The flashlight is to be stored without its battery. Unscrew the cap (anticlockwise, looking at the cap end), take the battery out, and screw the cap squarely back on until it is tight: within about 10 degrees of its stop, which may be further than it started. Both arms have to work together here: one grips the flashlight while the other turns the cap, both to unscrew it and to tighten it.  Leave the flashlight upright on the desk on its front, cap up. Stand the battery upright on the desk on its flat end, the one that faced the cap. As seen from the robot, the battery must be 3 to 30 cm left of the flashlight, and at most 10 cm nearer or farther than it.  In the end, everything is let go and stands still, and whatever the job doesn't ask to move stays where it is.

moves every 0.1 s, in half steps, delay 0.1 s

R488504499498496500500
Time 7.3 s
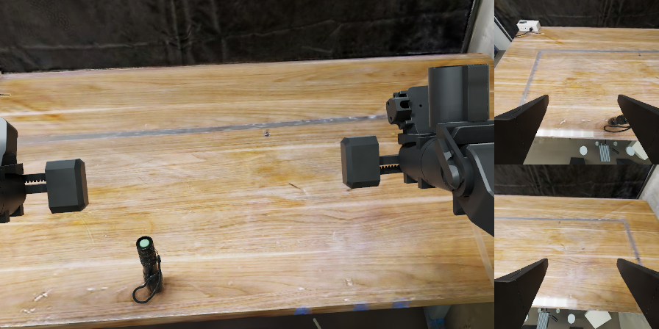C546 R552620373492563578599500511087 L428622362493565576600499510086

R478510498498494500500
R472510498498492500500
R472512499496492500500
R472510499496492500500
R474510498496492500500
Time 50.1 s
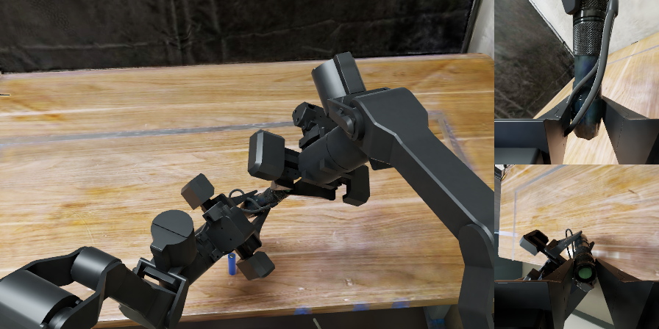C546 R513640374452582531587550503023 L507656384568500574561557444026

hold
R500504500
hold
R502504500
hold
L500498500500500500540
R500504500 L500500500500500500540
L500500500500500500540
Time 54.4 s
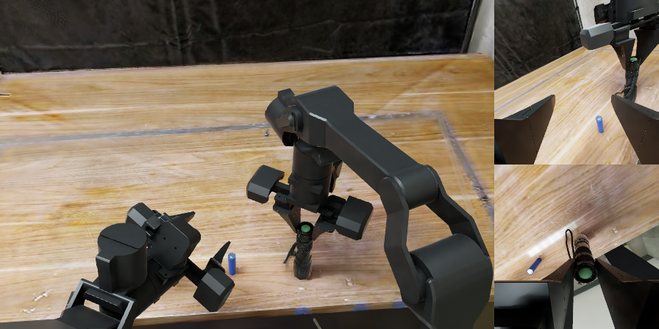C546 R524664371500600498588499452024 L487655368556525579576524439069

R500502498498500498530
R500502498498500498509
hold
hold
hold
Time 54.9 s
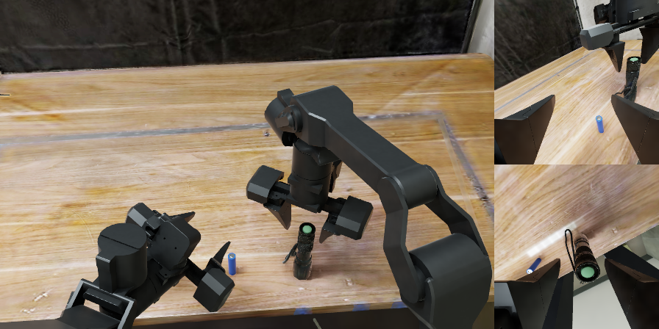C546 R524664371501600498588498452056 L487655368556525579576524439069

hold
R502488500504500502509
R502478498506500503509
R500474498508500503505
R500476500508500503500
R500478500508500503500
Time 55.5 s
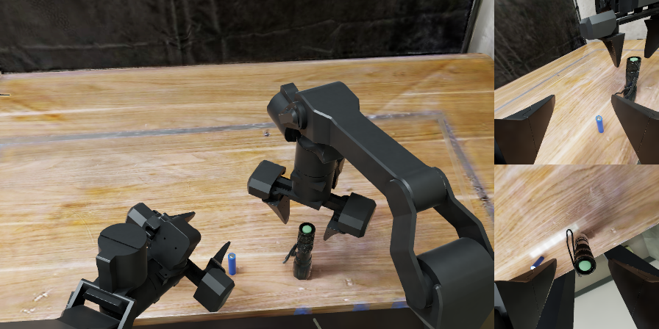C546 R524660371499600502588502452065 L487655368556525579576524439069

R500480500506500503500
R500484498
R500484498506500503500
R500484498506500503500
R500486498506500503500
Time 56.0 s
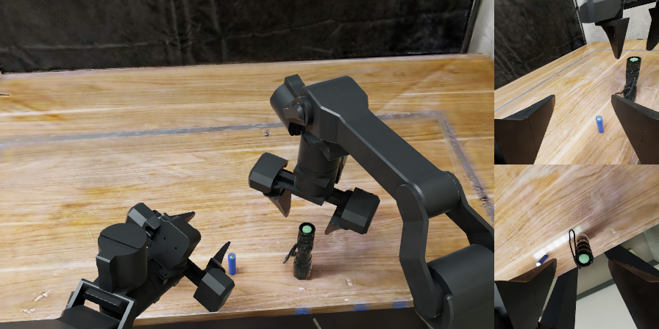C546 R524656370497600507588505453065 L487655368556525579576524439069

R500488498506500503500
R500490498
R500490498504500502500
R500488498
R500492498504500502500
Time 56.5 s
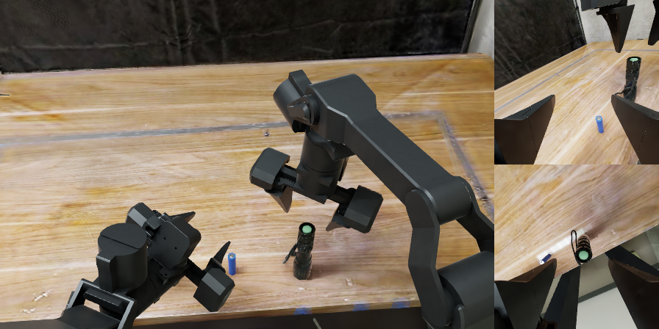C546 R524653370496599511588509453065 L487655368556525579576524439069

R500490498
R500490498504500502500
R500490498504500502500
R502490498504500502500
R500490498504500500500
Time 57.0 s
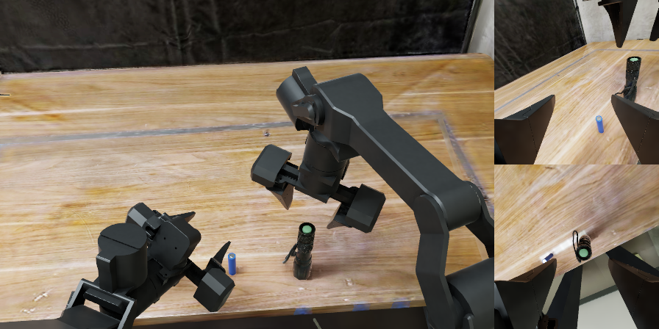C546 R525651370494599514588512453065 L487655368556525579576524439069

R500492498504500500500
R500492498
R500494498
hold
hold
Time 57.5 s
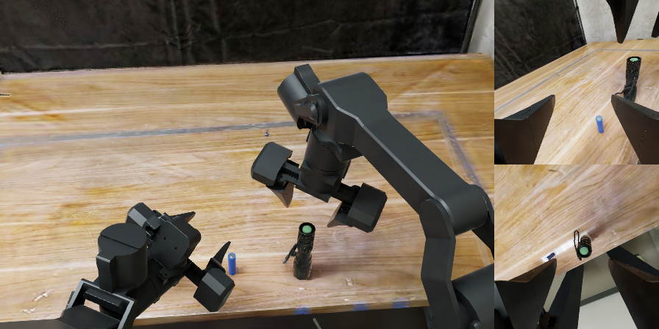C546 R524650369493599515588513454065 L487655368556525579576524439069

hold
hold
hold
hold
hold
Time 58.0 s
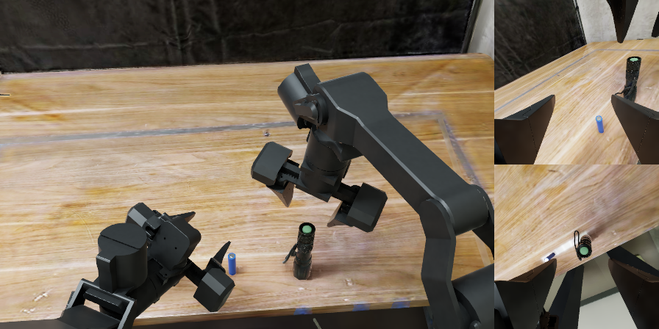C546 R524649369493599516588513454065 L487655368556525579576524439069

hold
hold
hold
hold
hold
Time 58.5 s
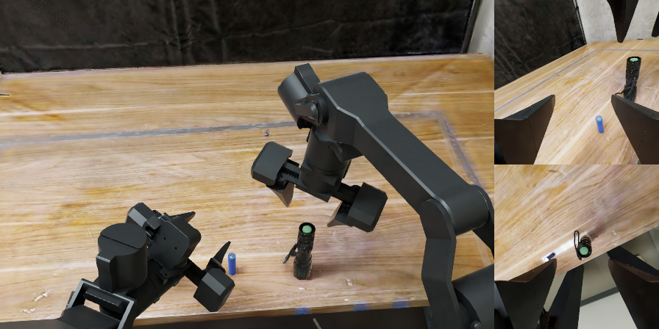C546 R524649369493599516588513454065 L487655368556525579576524439069

hold
hold
hold
hold
hold
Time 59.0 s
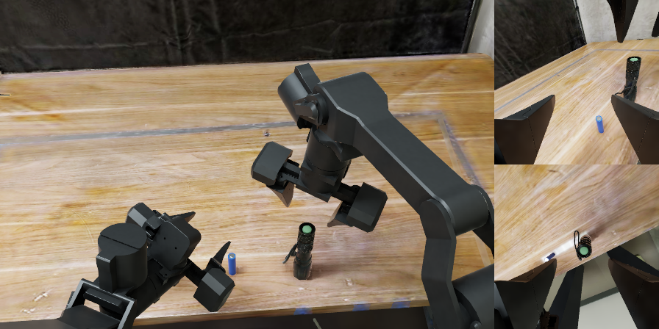C546 R524649369493599516588513454065 L487655368556525579576524439069

done
